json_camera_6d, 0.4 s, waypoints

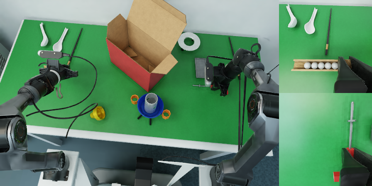R 325 -30 906, -16 39 91, 8 -91 41, 14. L -306 -107 870, 6 -38 92, 100 9 -3, 13. Camera 861, 0 -38 -93
{"right": {"position": [0.325, -0.030, 0.906], "rotation": [-0.984, -0.137, -0.111, 0.080, -0.909, 0.409], "gripper": 0.014}, "left": {"position": [-0.306, -0.107, 0.870], "rotation": [0.077, -0.920, -0.385, 0.995, 0.095, -0.028], "gripper": 0.013}}

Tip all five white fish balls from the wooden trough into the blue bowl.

{"right": {"position": [0.323, -0.021, 0.921], "rotation": [-0.983, -0.146, -0.113, 0.086, -0.903, 0.420], "gripper": 0.000}, "left": {"position": [-0.307, -0.108, 0.870], "rotation": [0.076, -0.919, -0.386, 0.995, 0.093, -0.025], "gripper": 0.000}}
